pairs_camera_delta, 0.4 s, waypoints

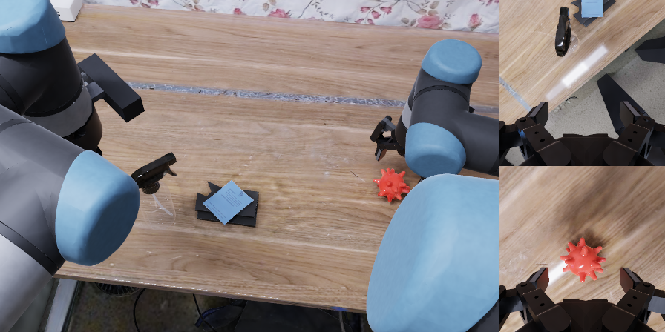R 284 9 937, 0 54 84, 69 61 -39, 85. L -209 22 670, -1 52 85, 68 63 -38, 85. Camera 877, 0 -54 -84

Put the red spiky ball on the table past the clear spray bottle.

R: position x=+0 y=+12 z=+24 rotation rx=-0.2 ry=+0.0 rz=-0.1 grip=-1
